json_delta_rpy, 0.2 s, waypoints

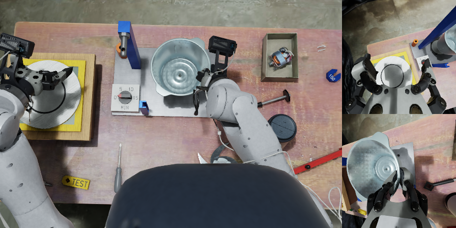R 480 -78 145, 59 14 -80, -11 -96 -25, 7. L 459 349 267, 78 -20 -59, -26 -97 -1, 121. Camera 188 23 1067, 17 0 -98, 3 -100 0

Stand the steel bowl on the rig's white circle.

{"right": {"position": {"x": 3.2, "y": -0.5, "z": -4.5}, "rotation": {"roll": 0.7, "pitch": 0.1, "yaw": -2.0}, "grip": 0.00}}
